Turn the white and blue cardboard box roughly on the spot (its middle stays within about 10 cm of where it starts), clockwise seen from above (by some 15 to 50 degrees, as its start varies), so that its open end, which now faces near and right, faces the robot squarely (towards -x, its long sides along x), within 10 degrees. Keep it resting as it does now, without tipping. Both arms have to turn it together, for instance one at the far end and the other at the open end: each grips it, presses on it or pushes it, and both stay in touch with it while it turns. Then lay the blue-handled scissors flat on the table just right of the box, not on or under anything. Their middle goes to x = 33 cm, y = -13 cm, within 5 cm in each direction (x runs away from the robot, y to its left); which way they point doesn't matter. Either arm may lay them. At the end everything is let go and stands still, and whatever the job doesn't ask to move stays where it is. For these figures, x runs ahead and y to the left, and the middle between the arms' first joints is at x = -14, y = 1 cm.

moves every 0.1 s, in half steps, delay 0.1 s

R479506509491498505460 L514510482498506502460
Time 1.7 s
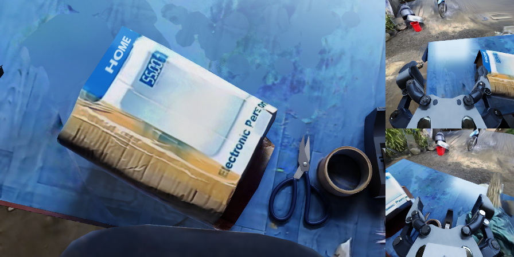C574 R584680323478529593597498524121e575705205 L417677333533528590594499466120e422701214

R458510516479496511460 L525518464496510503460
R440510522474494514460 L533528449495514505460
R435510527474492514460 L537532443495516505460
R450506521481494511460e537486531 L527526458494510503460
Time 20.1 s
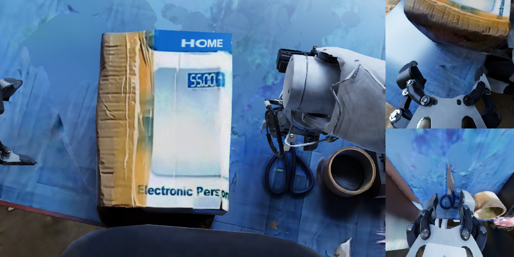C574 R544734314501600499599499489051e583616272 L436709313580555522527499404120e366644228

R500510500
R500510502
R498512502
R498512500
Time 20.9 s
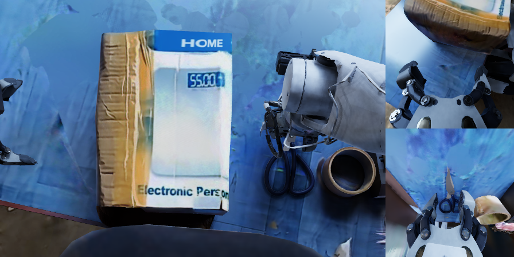C574 R544738315501600499599499489051e582619273 L436709313580555522527499404120e366644228

R498506500
R498508498
R500508500
R500508500
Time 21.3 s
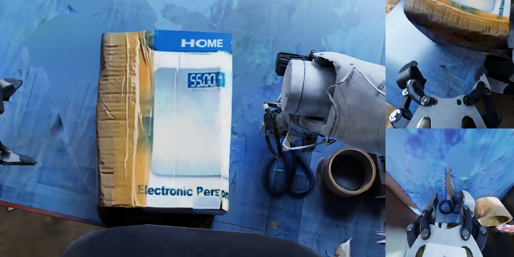C574 R544739315501600499599499489051e582620273 L436709313580555522527499404120e366644228

R500506500
R498506498
R498506500
R498508500
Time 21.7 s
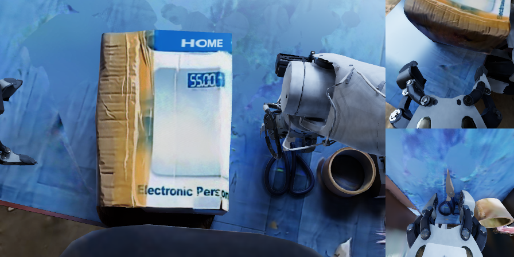C574 R544740315501600499599499489051e582620273 L436709313580555522527499404120e366644228

R498508500
R498508498
R500500500
hold
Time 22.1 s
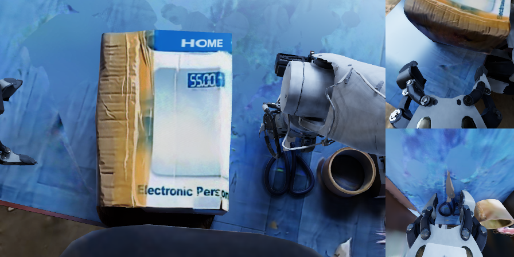C574 R544740315501600499599499489051e582621274 L436709313580555522527499404120e366644228

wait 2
R500500500500500500460
R500498500500500500460
R498498500500500500460
R498500500500500500479
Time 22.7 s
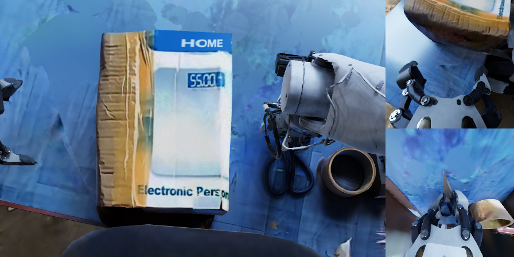C574 R544740315501600499599499489020e582621274 L436709313580555522527499404120e366644228

R498500500500500500481
R500500500500500500481
R500498500500500500481
hold
R497486506
R495472511
R487468536
